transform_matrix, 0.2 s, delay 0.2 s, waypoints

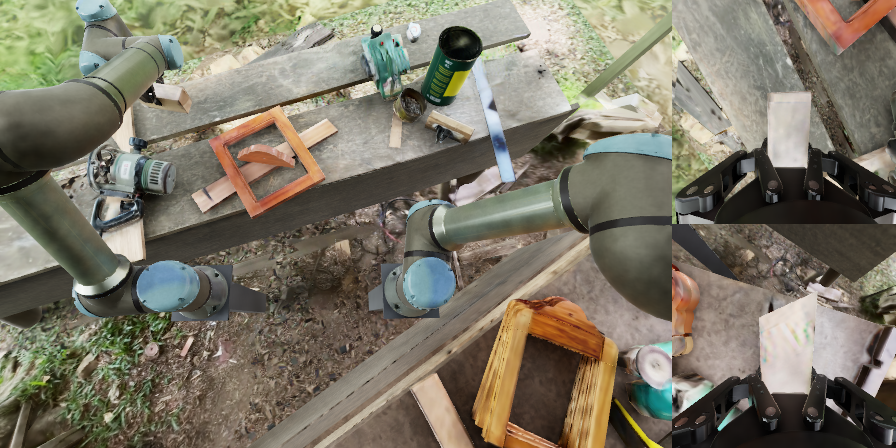R 19 -969 126, 0 0 -100, 75 -66 0, 66. L 626 478 74, -1 0 -100, -98 18 1, 55. Camera -75 -76 984, 28 -1 -96, -1 -100 1
right matrix: 0.660 0.751 0.002 0.019 0.751 -0.660 0.001 -0.969 0.002 0.001 -1.000 0.126; gripper: 0.066
left matrix: -0.177 -0.984 -0.013 0.626 -0.984 0.177 -0.001 0.478 0.003 0.012 -1.000 0.074; gripper: 0.055

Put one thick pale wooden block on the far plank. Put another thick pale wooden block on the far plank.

right matrix: 0.663 0.749 0.004 0.019 0.749 -0.663 -0.001 -0.969 0.002 0.003 -1.000 0.127; gripper: 0.026
left matrix: -0.181 -0.984 -0.006 0.626 -0.984 0.181 0.000 0.478 0.001 0.005 -1.000 0.076; gripper: 0.015
